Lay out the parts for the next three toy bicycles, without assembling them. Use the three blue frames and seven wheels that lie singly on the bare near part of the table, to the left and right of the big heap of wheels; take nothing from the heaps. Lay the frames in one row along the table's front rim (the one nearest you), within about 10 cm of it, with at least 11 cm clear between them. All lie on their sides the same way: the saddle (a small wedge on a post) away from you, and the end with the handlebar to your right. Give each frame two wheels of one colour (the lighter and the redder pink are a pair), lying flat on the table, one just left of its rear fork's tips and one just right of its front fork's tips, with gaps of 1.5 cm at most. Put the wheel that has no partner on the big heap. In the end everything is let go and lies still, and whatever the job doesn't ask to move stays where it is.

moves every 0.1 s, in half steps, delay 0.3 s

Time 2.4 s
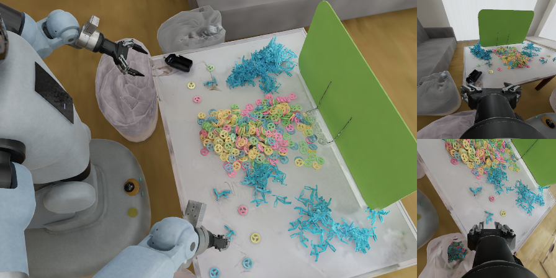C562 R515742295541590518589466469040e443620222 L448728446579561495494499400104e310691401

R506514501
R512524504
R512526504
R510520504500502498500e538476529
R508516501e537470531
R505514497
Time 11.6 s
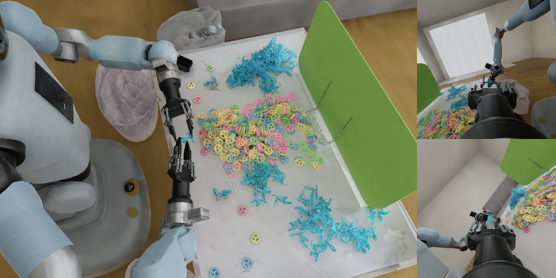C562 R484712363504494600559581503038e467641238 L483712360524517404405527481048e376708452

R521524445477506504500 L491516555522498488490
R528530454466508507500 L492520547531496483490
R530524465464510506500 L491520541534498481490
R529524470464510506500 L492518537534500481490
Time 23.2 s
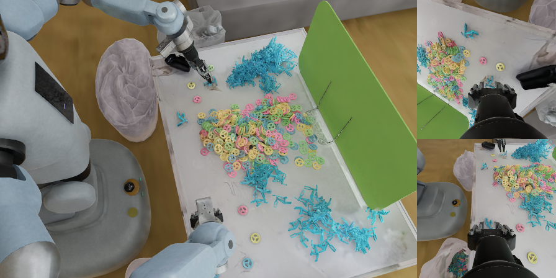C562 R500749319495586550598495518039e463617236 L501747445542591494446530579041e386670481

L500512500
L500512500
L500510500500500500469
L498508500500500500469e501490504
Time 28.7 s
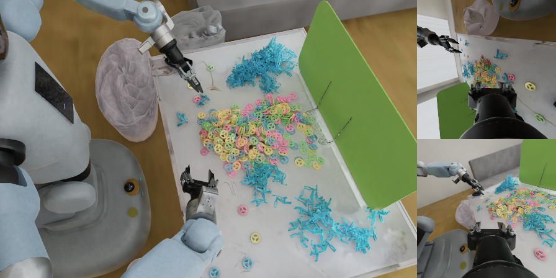C562 R496725346498556583596524487063e456624229 L495731418559561447481574564063e367661484

L492520509522516477500
L492522509524516478500
L495518507526516478500
L493518507528516480500
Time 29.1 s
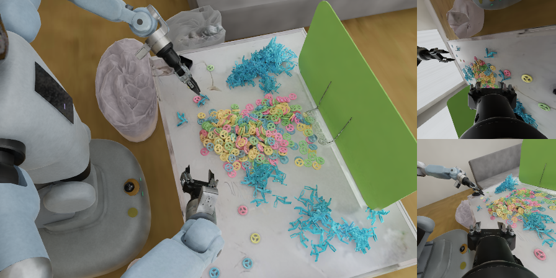C562 R496725346498556583596524487063e456624229 L494735420565557450506563578063e365660484

L495514505528518480500
L495512505527518482500
L495512507529518485500
L495510505531518485500
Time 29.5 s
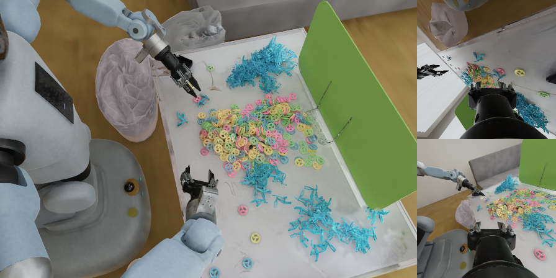C562 R496725346498556583596524487063e456624229 L494738422567557453522546586063e364659484

L497506506531520485500
L497506504531520487500
L499504506530520489500
L499504504530520493500
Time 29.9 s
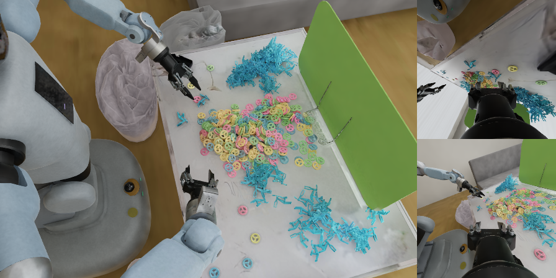C562 R496725346498556583596524487063e456624229 L493741424567561457539520590063e365658484

L500500502519512495500
L502498500519512495500
L497504504527518496500
L499502504531522497500
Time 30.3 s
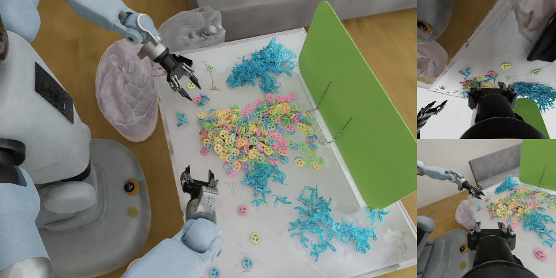C562 R496725346498556583596524487063e456624229 L492742425565565461549504587063e365657484

L500502502531522497500
L502498498518512499500
L503494494
L503496496
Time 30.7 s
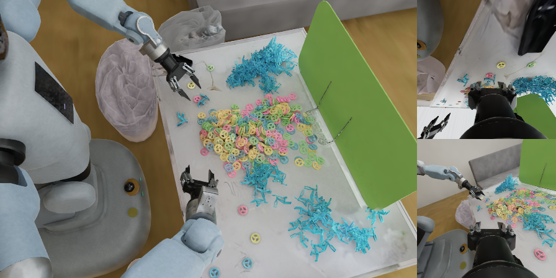C562 R496725346498556583596524487063e456624229 L491744427561572467561484578063e367658484

hold
hold
hold
hold
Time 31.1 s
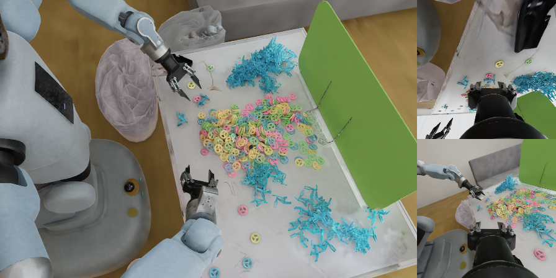C562 R496725346498556583596524487063e456624229 L492743426561572467562483577063e368659484

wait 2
L509510493
L518520491
L518524491498502500500
L515520496
L512514498
L511512498
L508512499
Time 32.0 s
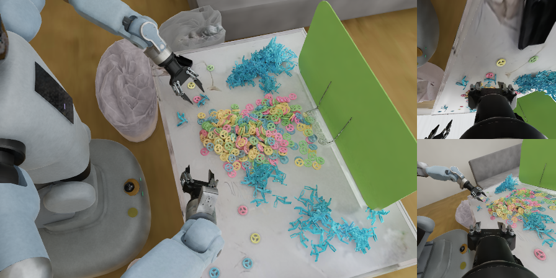C562 R496725346498556583596524487063e456624229 L495747424561572466563483576063e371663483

L506512501
L506510501
L506508501
L506508499
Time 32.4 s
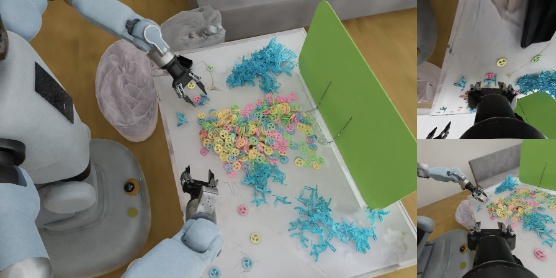C562 R496725346498556583596524487063e456624229 L497749423561572466563483576063e373666483

L504506501502500502472
L500504502502500502472
L501500504500500500480e506490503
L499502504500500500489e504490503
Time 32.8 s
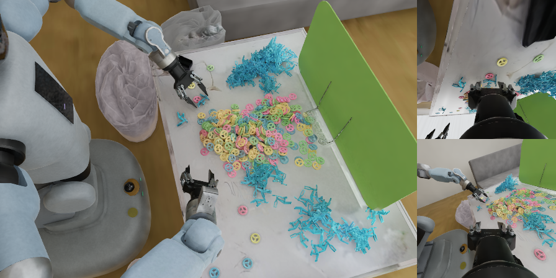C562 R496725346498556583596524487063e456624229 L498750422560572466563483576057e374667482

L501502506500498500489
L499502504500498500489
hold
hold
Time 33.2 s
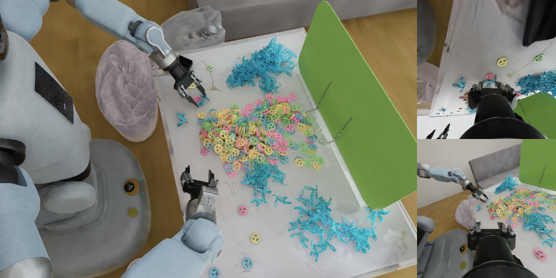C562 R496725346498556583596524487063e456624229 L498750422561572466563483576048e374667483

hold
hold
L499470496496498501490
L497442491490494500490
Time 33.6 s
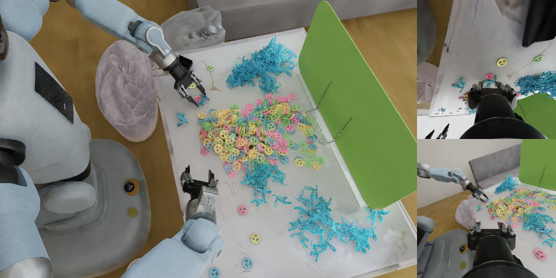C562 R496725346498556583596524487063e456624229 L498750422561572466563483576048e374666483

L502424476482488499490
L497432459474484500490
L492456462480490501490
L492466462480488501490
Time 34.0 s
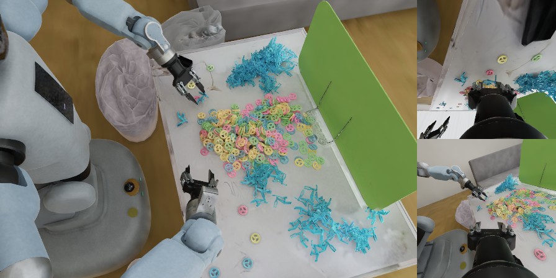C562 R496725346498556583596524487063e456624229 L497741421562570464558490581048e372664483

L494460454471484501490
L487460443465484502490
L489462447467484505490
L488466449467484505490
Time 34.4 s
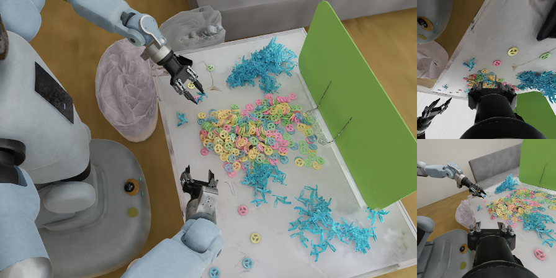C562 R496725346498556583596524487063e456624229 L496732411565563457548509587048e369662484

L491462448465484504490
L488468451464484506490
L490468452464486506490
L489470456464488506490
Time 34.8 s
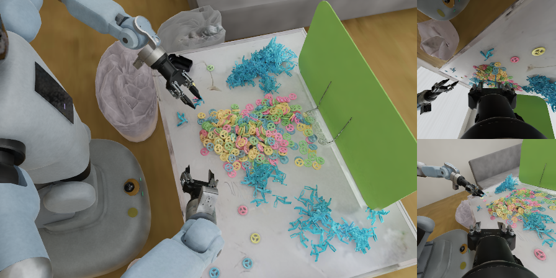C562 R496725346498556583596524487063e456624229 L494726402568555452538530588048e367662483

L491470456464488506490
R497484508513496506476 L491470458464488506490
R491466515526494513476 L491472458464488508490
R495456515530494513483 L491474460464490508490
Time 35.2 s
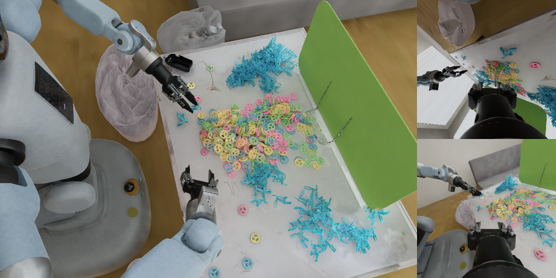C562 R496725346498556583596524487063e456624229 L492720393571545446527553580048e365663483

R493450519530494513495 L493474460464492508490
R489444529530494513500 L494476464462492510490
R486446532530496513500 L493476466462492510490
R493470519517498507500 L497486481479496505490
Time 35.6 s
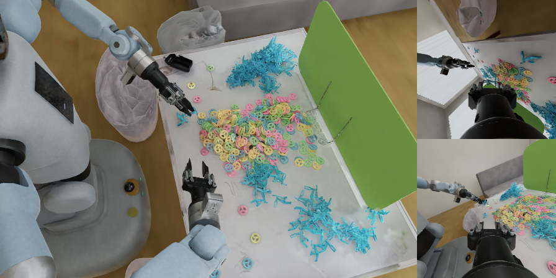C562 R493715350489537592594534498040e458627230 L490715385573535441517574565048e364666482

R496486512519496507500 L497486483479496505490
R496482513527494511500 L498480477468494509490
R495492515530494513500 L494482473463496512490
R498494514530496513500 L496484477464496510490
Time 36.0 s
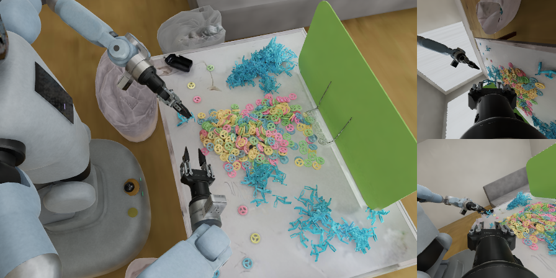C562 R491706355484519597591541507039e462631233 L489712380574526438511586549048e363669480

R498498514530496513500 L497486479464496510490
R498498514531496511500 L497488481463498512490
R501504508517496507500 L498494488479500507490
R501506508 L499498492483500505490e490524486
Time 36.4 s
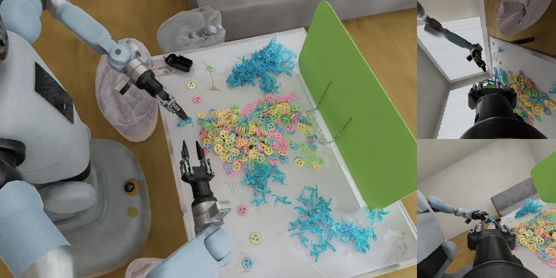C562 R490703359479494598586546521039e468638239 L488708374574515434503597525048e362674478

R502498511 L497494491479500507490e490526484
R498496514 L499494494479498507490
R498496510 L501496496485498506490
R498494510 L499496494485500506490
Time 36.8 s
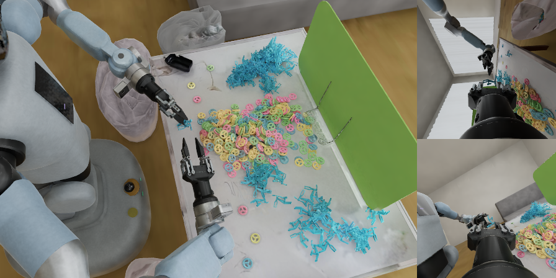C562 R489704361478486597584547526039e471644243 L487706371573508432497600508048e362678476

R498496510 L499494492481502507490
R496496512 L499496492479502507490
R498496510 L499498494483500505490
R499496506 L500502498491500503490
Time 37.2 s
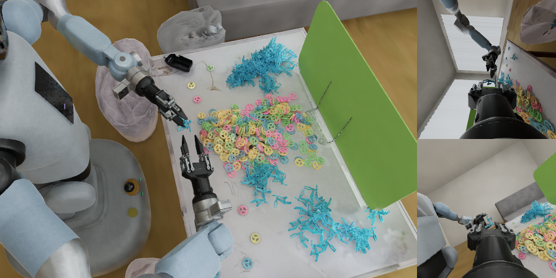C562 R489703363478486597584547526039e472644243 L487705370573502431493600496048e361681474

R502496502
hold
hold
hold
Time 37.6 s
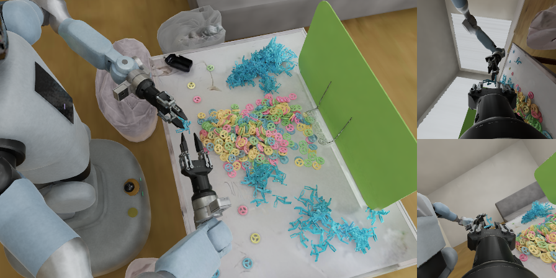C562 R488703364478486597584547526039e472644244 L487705369572499431491599489048e361683472

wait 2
R498498514
R494498525
R491496527
R494496521
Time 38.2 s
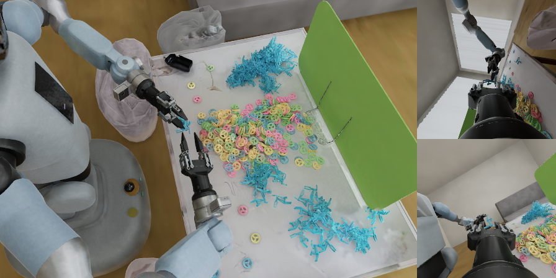C562 R489703365478487597585547526039e472644244 L487705369572499431491599488048e361683472

R497496516
R496496513
R496498512502502500500
R496498512
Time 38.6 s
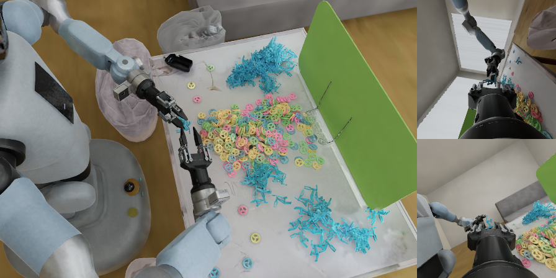C562 R488702369478486597584547526039e474644246 L487705369572499431491599488048e361683472

R496500510
R497502508
R497502508
R497502504500500500470
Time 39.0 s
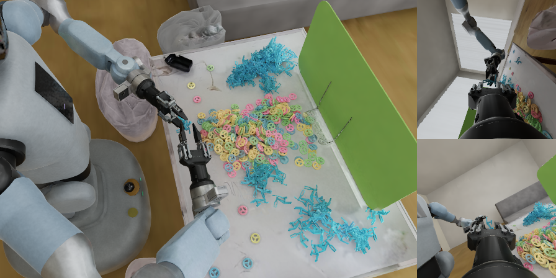C562 R487702372479486597585546526039e474645247 L487705369572499431491599488048e361683472

R498500502500500500470e505492505
R500502500500500500478e505492505
R498502500498500502489
R498502500500500502489
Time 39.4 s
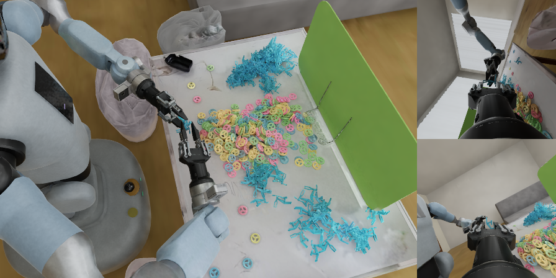C562 R487701373479486597585546526021e475644248 L487704369572499431491599488048e361683472

R498502500500500502489
hold
hold
hold
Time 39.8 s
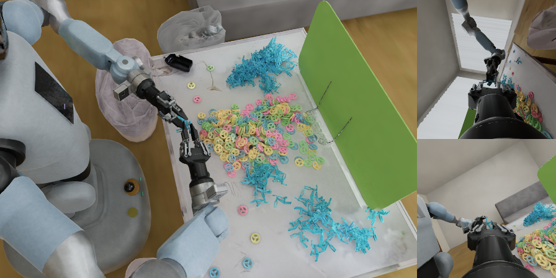C562 R487701373479486597585546525021e475644248 L487704369572499431491599488048e361683472

L498498500500500500517
L498498500500500500517
L498500502500500500514
hold
R505516483495500495490 L485508528501500506500
R508530465491502492490 L469512552500500510500
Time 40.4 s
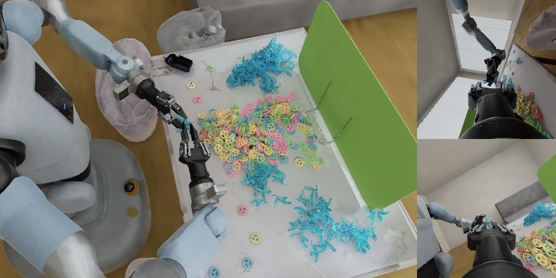C562 R487702373479486597585547525021e475644248 L487704369572498431491599488063e360682473

R513520472493504493490 L478510537501500508500
R509520485488504488490 L488518536500502514500
R505524493481504483490 L493524552498502522500
R506520491482504485490 L498528559503500521500
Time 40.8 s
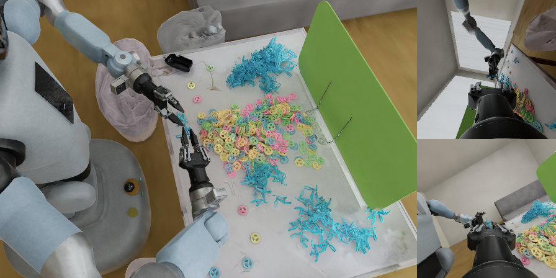C562 R487706368479490597586546523021e474642246 L483706376572502431486598489063e358674477

R503520494481504483490 L501530557502500523482
R503530494477504480490e480478474 L502532561499500528482
R501518494482502485490e480488474 L505524554501498520487
R503516496482504485490 L507524554501498520500
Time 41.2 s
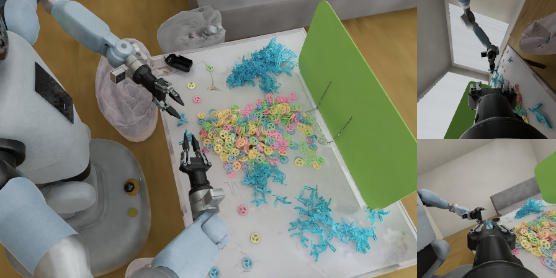C562 R488712367481507598591538515021e472637244 L482711385570513430471595488059e358665480

R504524499477504478490 L506530560499498528500
R500514498485502483490 L509522552503498519500
R498516498482500485490 L508520550503498519500
R503530494473502479490 L504528558499496528500
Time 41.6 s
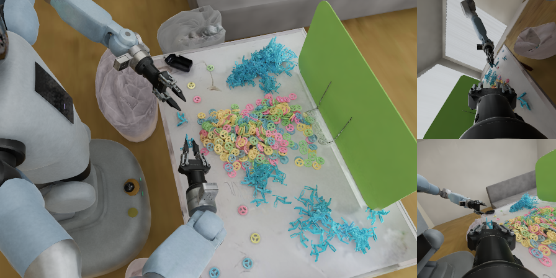C562 R488718366486525596596527507021e470633241 L482717397567526431453587487046e358658483

R502514498482502485490 L506518546501496518500
R498512500484500485490 L507516544503496519500
R501528494475500480490 L505526552501496529500
R500526498469500477490 L511528569503492531500e502502500
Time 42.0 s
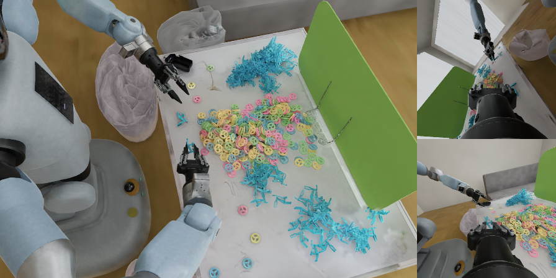C562 R488723365491541591599516503021e469627240 L482723407564537432439578486046e359653484

R498524500469500477490 L513526567503490531500
R496522501470498475490e506476513 L508526558501490533500
R496524499469498477490e511478520 L509524556503490531500
R497518504471496477490 L511522555503488529500
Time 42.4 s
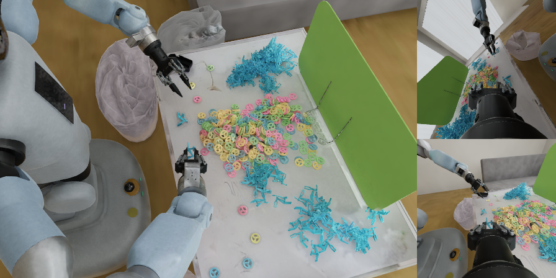C562 R489730364499558581600502500021e469622242 L483728417557550435425564484046e360653484

R498518502469496477490 L512522551503488531500
R498518502469496479490 L511522544503486531500
R497518504469496479490 L511520542503486529500
R499516504469496477490 L508522536505486529500
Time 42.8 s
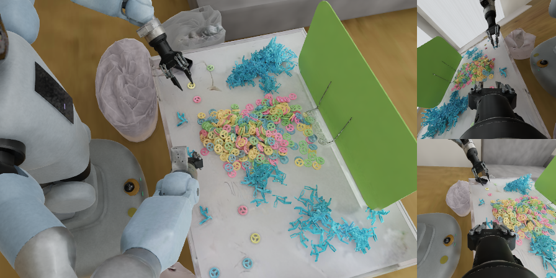C562 R489736363509575565599485503021e473617249 L482734427547565440413545479046e362656484

R497516504469494479490 L508522534505484529500
R497516504467494480490 L509520528506484527500
R499516504469494481490 L508520526506486527500
R497508508482496489490 L506510513503492517500
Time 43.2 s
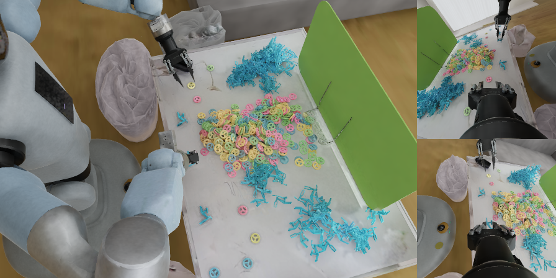C562 R489741362520586546595472510021e479613262 L483739434537576447408525471046e366662483

R497510506493498495490e509468568 L508506513504490513500
R502514502497500495490e506462570 L504512515505488517500
R509512497495498495490 L504510511503490517500
R508510499 L505506509504492515500
